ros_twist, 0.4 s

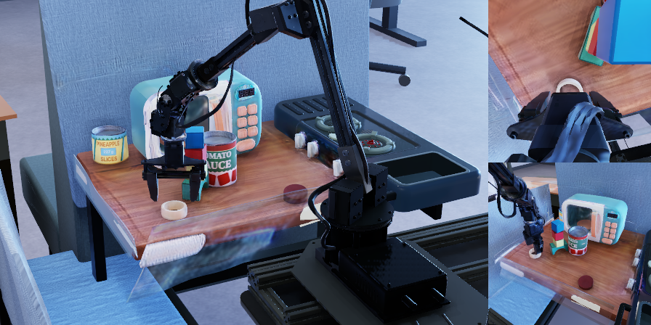R 290 165 42, 2 2 -100, -35 -93 -3, 55. Camera -889 554 638, 84 -36 -40, -40 -92 0

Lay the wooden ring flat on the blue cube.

twist: {linear: {x: -0.001, y: 0.000, z: -0.010}, angular: {x: 0.00, y: 0.00, z: 0.00}}
gripper: {position: 0.056}
